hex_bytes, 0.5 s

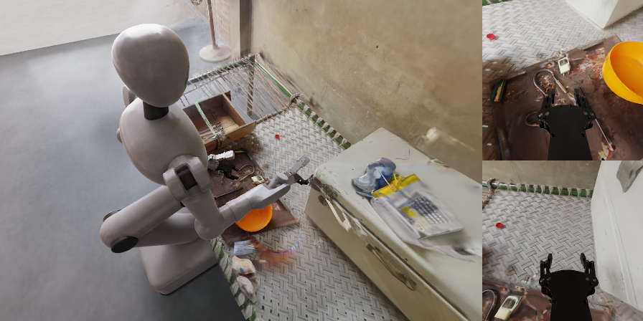R 323 1031 675, 62 58 52, 65 0 -76, 69. L -24 1100 738, 79 62 2, 2 0 -100, 47. Camera 1181, 0 80 60, 100 -1 0

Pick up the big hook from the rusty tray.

8008008008008008000006EC804A688067F77F777E
